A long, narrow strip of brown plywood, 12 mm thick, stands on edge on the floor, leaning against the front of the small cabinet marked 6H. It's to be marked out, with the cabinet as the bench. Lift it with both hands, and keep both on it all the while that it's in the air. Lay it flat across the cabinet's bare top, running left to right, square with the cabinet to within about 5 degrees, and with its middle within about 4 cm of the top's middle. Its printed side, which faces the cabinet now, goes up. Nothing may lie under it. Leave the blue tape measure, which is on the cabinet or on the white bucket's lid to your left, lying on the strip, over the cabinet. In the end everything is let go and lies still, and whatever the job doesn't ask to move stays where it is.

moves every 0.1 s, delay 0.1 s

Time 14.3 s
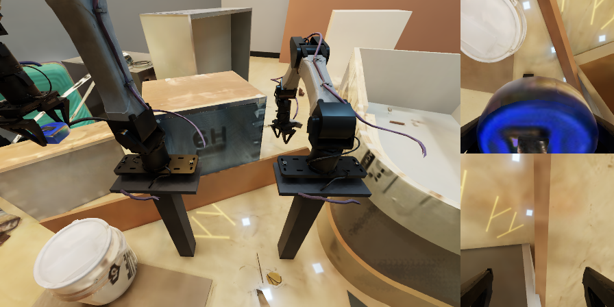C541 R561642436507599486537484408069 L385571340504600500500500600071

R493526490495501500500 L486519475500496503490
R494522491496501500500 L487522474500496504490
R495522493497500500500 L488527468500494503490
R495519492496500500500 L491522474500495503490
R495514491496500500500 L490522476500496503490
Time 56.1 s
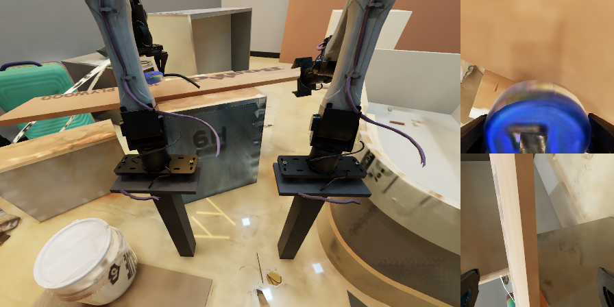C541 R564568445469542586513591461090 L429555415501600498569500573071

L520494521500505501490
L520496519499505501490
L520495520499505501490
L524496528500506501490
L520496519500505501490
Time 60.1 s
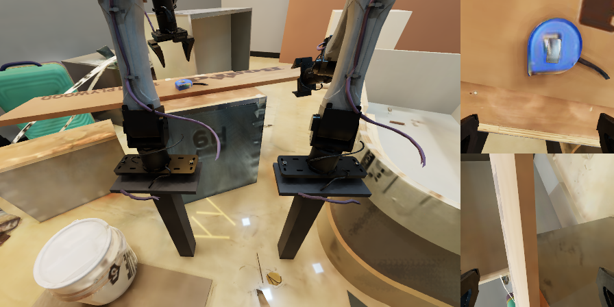C541 R564568445469542586513591461090 L448546425500599512582493556088

L500488495503499501500
L500488496504499501500
L500488496504499501500
L500488496504499501500
L500488495503499501500
L500488495503499501500
L500488495503499501500
L500488496504499501500
L500488496504499501500
L500489496504499501500
L500491496
L500493496
L500493496
L500493496
L500493496
L500493496
L500493496
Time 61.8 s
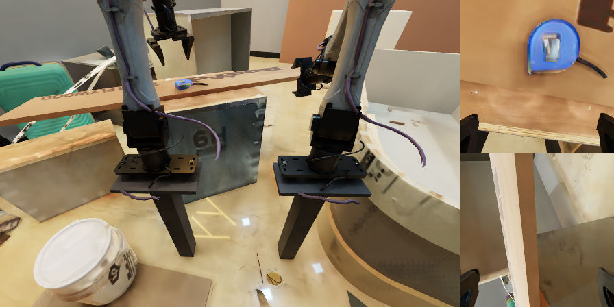C541 R564568445469542586513591461090 L449545424500599513582492557088

L500494497
L500496498
hold
hold
hold
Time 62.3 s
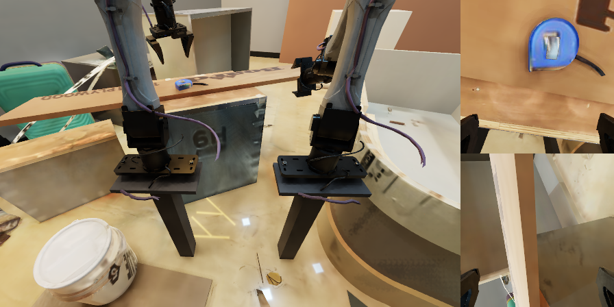C541 R564568445469542586513591461090 L449543423500599515582492557088

hold
hold
hold
hold
hold
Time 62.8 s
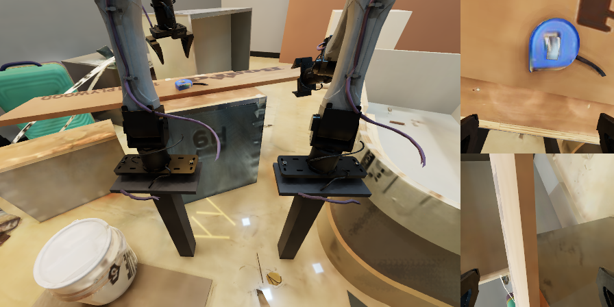C541 R564568445469542586513591461090 L449543423500599515582492557088

done
